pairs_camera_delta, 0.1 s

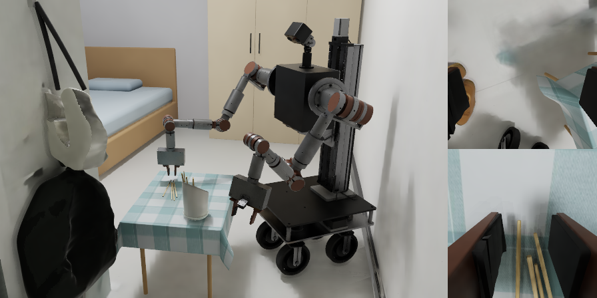R -285 131 2197, -2 88 47, 100 5 -5, 29. L 74 257 1520, -23 94 25, -84 -32 44, 72. Camera 923, 0 -94 -34

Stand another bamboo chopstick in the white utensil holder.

R: position x=-6 y=+17 z=+14 rotation rx=-0.4 ry=+1.9 rz=-1.0 grip=+1 | L: position x=+0 y=+0 z=+0
